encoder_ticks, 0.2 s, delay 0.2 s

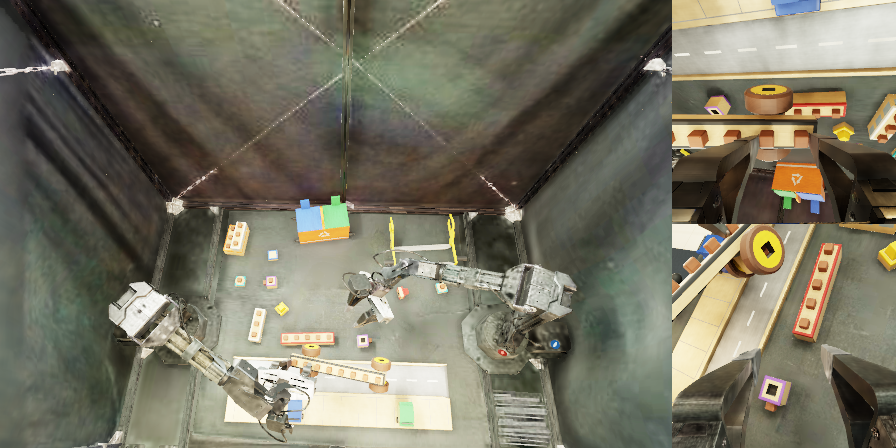R joints -23 2 29 67 48 -82, 22 -29 149, -48 63 -61, 88 40 -27, 47. L joints -34 6 15 31 74 53, -105 107 144, 45 -23 -86, 17 97 -17, 45. Camera -224 7 1240, 44 1 -90, 3 -100 0
1784,2070,2383,2806,2599,1110,47,1659,2118,2217,2399,2893,2652,45

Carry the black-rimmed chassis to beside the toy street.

1870,2018,2368,2463,2503,1485,52,1751,2102,2197,2191,2843,2758,0
